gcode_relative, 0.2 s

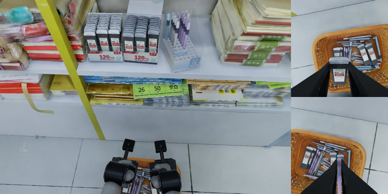R 510 -76 222, 44 8 -90, 18 -98 0, 7. L 498 61 219, 33 -7 -94, -18 -98 1, 32. Base. Camera 275 -24 1078, 56 3 -83, 5 -100 0

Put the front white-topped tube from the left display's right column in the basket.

T1 G91 G1 X-7.6 Y2.2 Z-14.1 A-0.6 B2.1 C0.2 S2.0
T2 G91 G1 X-10.9 Y-1.9 Z-16.3 A0.6 B3.0 C0.0 S26.0
